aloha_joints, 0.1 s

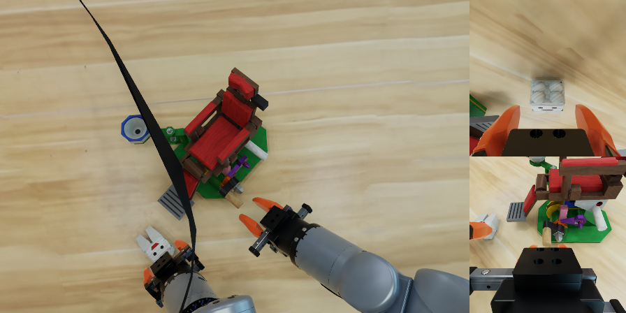R joints 64 106 -35 -30 -14 13, 253 -33 89, 54 54 -64, 70 -71 -1, 28. L joints -77 126 -84 65 31 58, 192 118 49, 45 35 -82, -63 78 -1, 57. Camera 138 1 756, 30 -2 -95, -8 -100 0
[-1.344, 2.202, -1.471, 1.140, 0.548, 1.009, 0.63, 1.112, 1.842, -0.603, -0.518, -0.252, 0.222, 0.30]

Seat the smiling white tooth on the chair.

[-1.336, 2.206, -1.460, 1.122, 0.550, 1.017, 0.64, 1.112, 1.842, -0.603, -0.518, -0.252, 0.222, 0.31]
